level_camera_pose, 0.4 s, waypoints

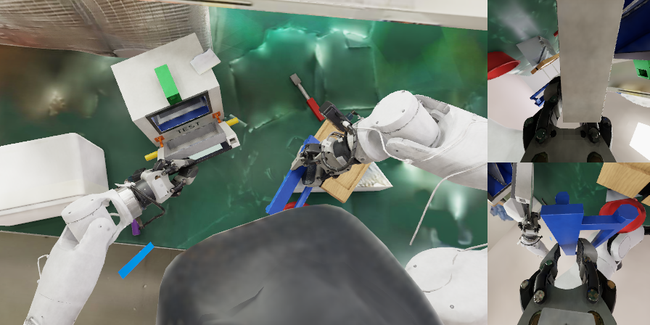R 121 776 146, -64 75 -16, 73 52 -44, 31. L -123 830 170, 75 33 57, -36 -52 78, 5. Camera 1038, 0 98 21, 100 0 0
R530694286436575484573552456031 L469707293575533557464448578005

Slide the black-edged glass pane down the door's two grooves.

R530694286436575484573552456000 L470707293576532557464448577020
